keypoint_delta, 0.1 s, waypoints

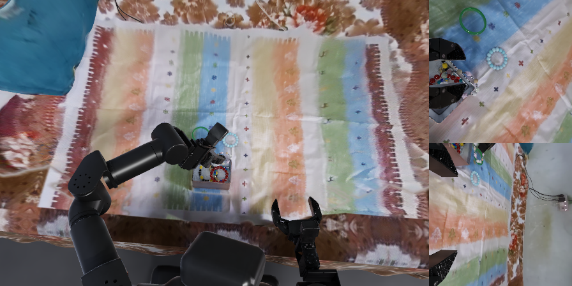R 286 1159 294, -6 30 95, 100 -3 8, 82. L 34 1229 464, 36 87 34, 70 -1 -71, 8. Camera 1357, 2 92 38, 100 -2 0

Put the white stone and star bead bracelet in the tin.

L492517465484506500494506488
